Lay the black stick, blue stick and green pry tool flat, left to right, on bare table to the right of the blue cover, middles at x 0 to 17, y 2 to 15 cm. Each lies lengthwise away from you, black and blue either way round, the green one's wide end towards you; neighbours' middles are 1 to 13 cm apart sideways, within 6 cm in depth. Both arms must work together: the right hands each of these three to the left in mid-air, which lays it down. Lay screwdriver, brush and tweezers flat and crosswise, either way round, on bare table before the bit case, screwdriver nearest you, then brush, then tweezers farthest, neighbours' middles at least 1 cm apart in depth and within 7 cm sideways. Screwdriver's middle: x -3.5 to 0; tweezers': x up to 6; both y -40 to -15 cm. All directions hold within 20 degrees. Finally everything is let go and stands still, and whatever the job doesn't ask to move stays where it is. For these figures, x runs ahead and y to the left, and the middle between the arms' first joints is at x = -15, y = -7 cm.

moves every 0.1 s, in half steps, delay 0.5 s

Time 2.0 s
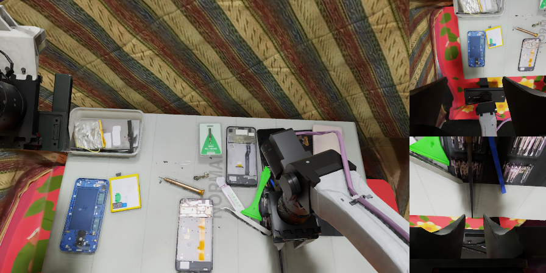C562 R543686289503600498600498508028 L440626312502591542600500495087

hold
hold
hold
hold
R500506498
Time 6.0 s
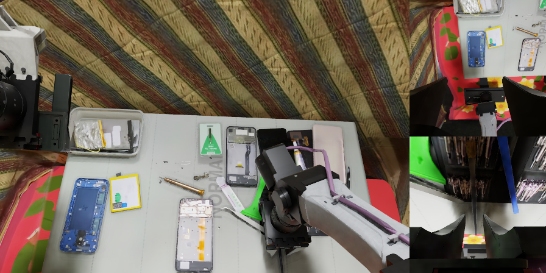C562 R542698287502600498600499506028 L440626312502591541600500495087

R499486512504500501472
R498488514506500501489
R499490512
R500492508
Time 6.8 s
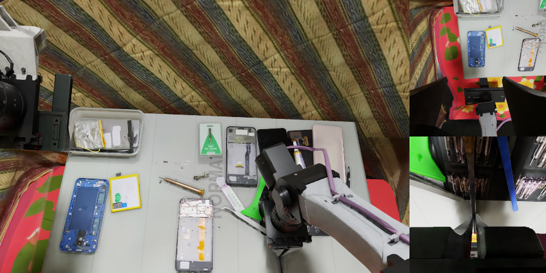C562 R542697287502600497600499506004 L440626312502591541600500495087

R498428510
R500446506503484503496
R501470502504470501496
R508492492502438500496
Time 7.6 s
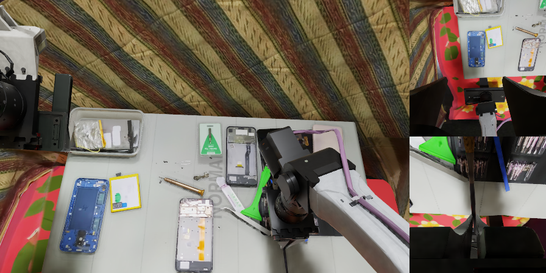C562 R541684289501600499600499510004 L440626312502591541600500495087

R531514469496366493496
R530514471496370493496
R527514474496374493496
R524530479496398493496
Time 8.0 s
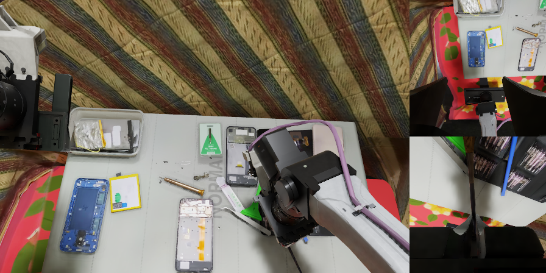C562 R542682288500600503585499553004 L440626312502591541600500495087

R519548482495422495496
R514570485493450494496
R509582488495470495496
R508568485493484494496
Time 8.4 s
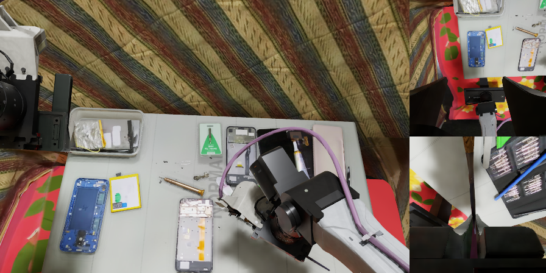C562 R546682285499600504537497593004 L440626312502591541600500495087

R512554478489490493496
R511536480491494494496
R511528482491494494496
R511524482491496494496
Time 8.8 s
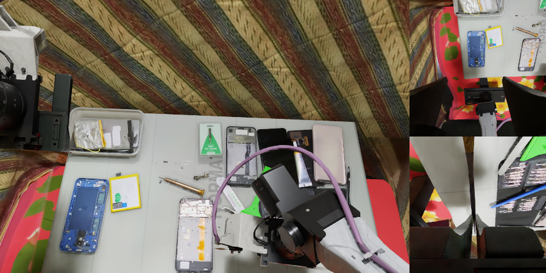C562 R546689286498600506508494600004 L440626312502591541600500495087

R509524482491496494496
R508522484493496494496
R508522484493496494496
R508518485493498494496
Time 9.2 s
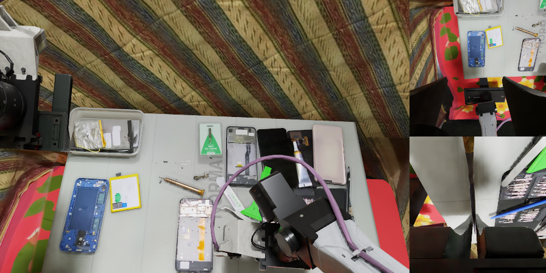C562 R547692285499600504505496600004 L440626312502591541600500495087

R506510493
R503504497
hold
hold
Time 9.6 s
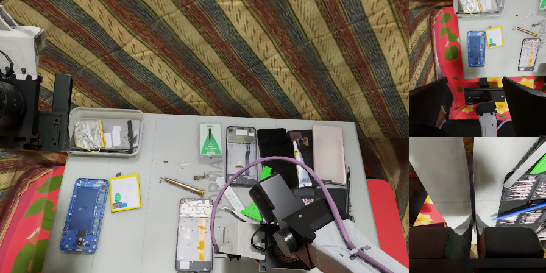C562 R547694284500600502504498600004 L440626312502591541600500495087

hold
hold
R500500500500500502517
R500500500500500502517
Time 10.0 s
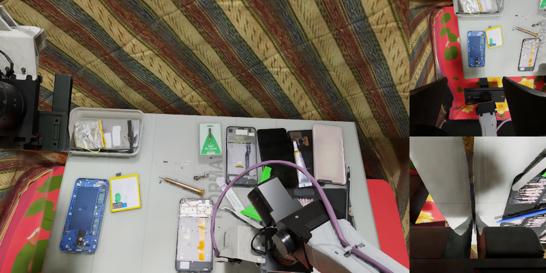C562 R548695283502600501504499600004 L440626312502591541600500495087

R500500500500500502513
hold
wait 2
R495482505 L504504501500504500500
R491464510 L508508502498508500500
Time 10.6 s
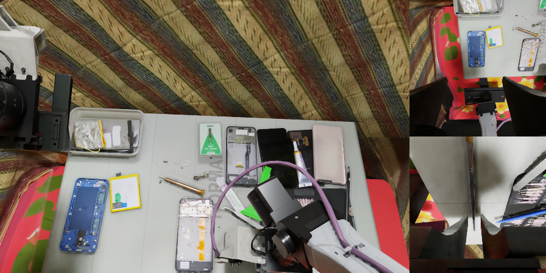C562 R548695283502600501503499600020 L440626312502591541600500495087

R489436518 L526530505494526500500
R485412527507504506500 L543548509489546501500
R496412538510524511500 L573578513484576504500
R511420544511544515500 L591596517482596506500
R532422554512574519500 L603612516479612511460
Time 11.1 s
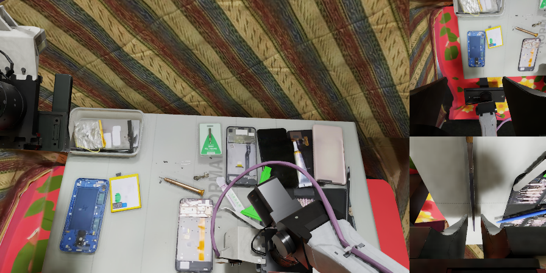C562 R549695282503600498503501600020 L440627312502591541600500495087

R543416557512594524500 L605618517480620513460
R550408564518610525500 L605618519483624516460
R550406564518616525500 L603616518487624517478
R550406562521618524500 L601616518491624520486
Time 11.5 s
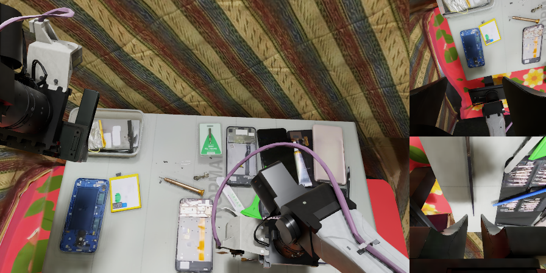C562 R550683286501600499512501599020 L449638313510595531594501465087

R550408562521620524500 L597618517494624525500
R551416559522618520500 L586612518499618527500
R551420559520618518500 L577606520501612527500
R540434545517596515500 L555582518503588521500
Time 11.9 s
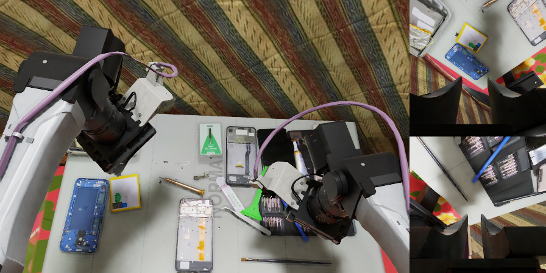C562 R560671295493599509560497580020 L466658317516598510556499417028

R532448535512578509500 L540564514504570517500
R520468520507552506500 L518546511505544512500
R512478511503534503500 L507538506504528507500
R509484506502520500500 L500530502500514506500
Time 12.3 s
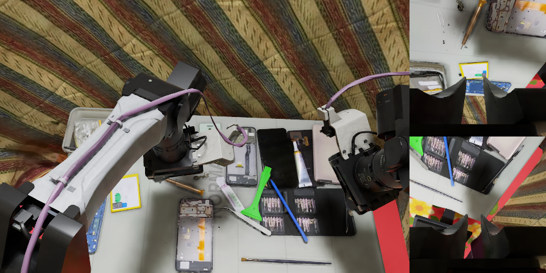C562 R570657305494596527595497532020 L484677320507600499497499400026

R509484506500514498500 L498526500499510504500
R509486506500510498500 L500518500499506504500
R509486506502508499500 L500512498500506502500
R507490506502506499500 L502510499
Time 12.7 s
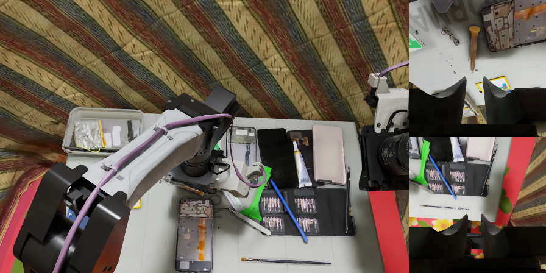C562 R572653308498595532600501503020 L489686322501600500470501405026

R505492503 L502508499
R502496500 L502508499
L502508499
L502506499
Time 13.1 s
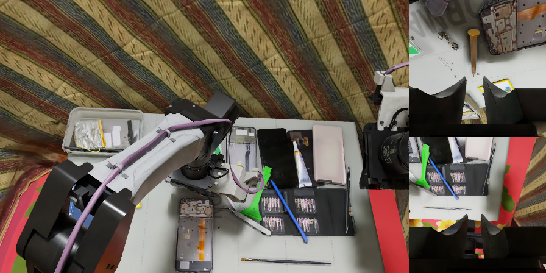C562 R573652309499595532600501499020 L489688322500600500468500405026

L500504498
hold
hold
hold
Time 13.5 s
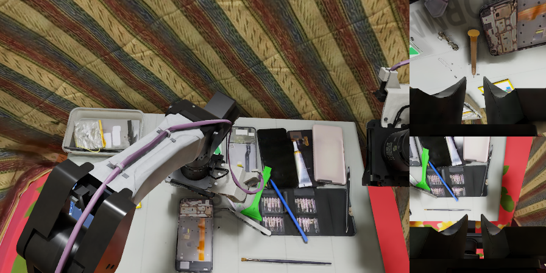C562 R573651309500594533600500497020 L489689322500600500467500406026

hold
L502504499
L504506499
L506518500500502502500
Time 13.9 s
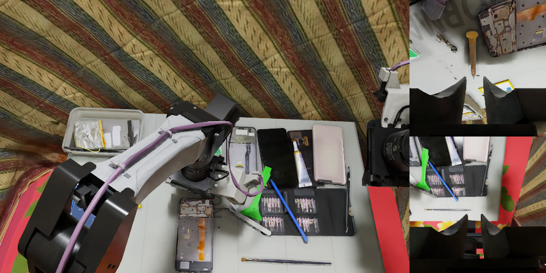C562 R573651309500594533600500497020 L489689322499600500466500406026

L506526500
L503536497
L499540496
L499532498
L499526498
